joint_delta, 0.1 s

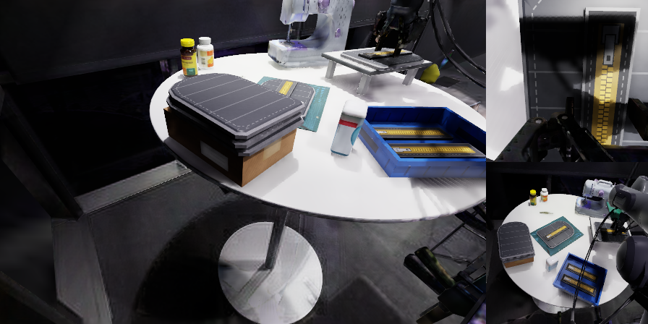R joints -15 44 -9 -75 9 116 72, 689 -266 103, 0 1 -100, 99 -11 0, 58. Camera 289 508 273, 64 -44 -63, -54 -84 4

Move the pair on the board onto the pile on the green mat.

R502499497502496496503499
